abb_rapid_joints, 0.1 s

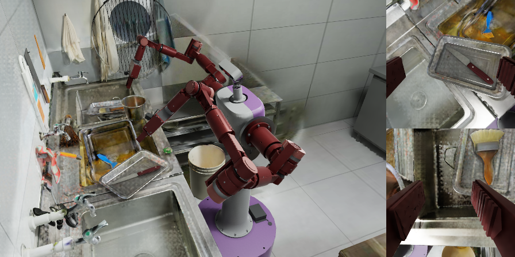R joints 65 8 -25 -84 100 90 8, 497 -668 149, 46 12 -88, -4 -99 -15, 44. L joints -46 67 -11 -102 -93 82 -42, 535 103 286, 57 -31 -76, -63 -76 -16, 89. Base. Camera 678 1071 970, -28 -78 -56, -94 34 0
T_ROB_R: MoveAbsJ [64.7,8.1,-25.2,-84.4,100.2,90.4,8.0], vmax, fine, tool0;
T_ROB_R: g_MoveTo 43.8;
T_ROB_L: MoveAbsJ [-46.0,66.7,-10.9,-102.2,-93.3,82.5,-41.9], vmax, fine, tool0;
T_ROB_L: g_MoveTo 88.6;
Set_base [0.0,0.0,0.0];

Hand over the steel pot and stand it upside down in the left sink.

T_ROB_R: MoveAbsJ [65.3,11.3,-24.6,-88.8,101.6,92.9,12.6], vmax, fine, tool0;
T_ROB_R: g_MoveTo 55.4;
T_ROB_L: g_MoveTo 89.3;
